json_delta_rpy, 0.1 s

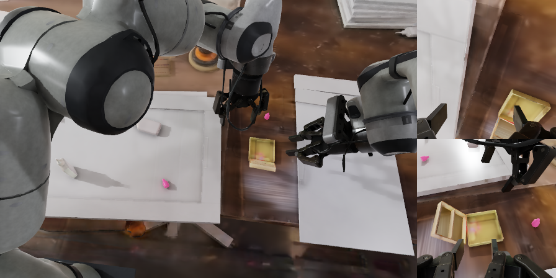R 424 -207 86, 13 68 -72, 98 -18 1, 41. L 482 -54 75, -38 3 -93, 30 -94 -15, 88. Camera 2 11 865, 47 1 -88, 11 -99 4

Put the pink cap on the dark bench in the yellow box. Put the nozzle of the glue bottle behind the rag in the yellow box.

{"right": {"position": {"x": 13.1, "y": 5.4, "z": -0.5}, "rotation": {"roll": 0.6, "pitch": -0.1, "yaw": 0.3}}, "left": {"position": {"x": -0.5, "y": 13.3, "z": 1.2}, "rotation": {"roll": 0.6, "pitch": -1.0, "yaw": 2.5}, "grip": 0.96}}
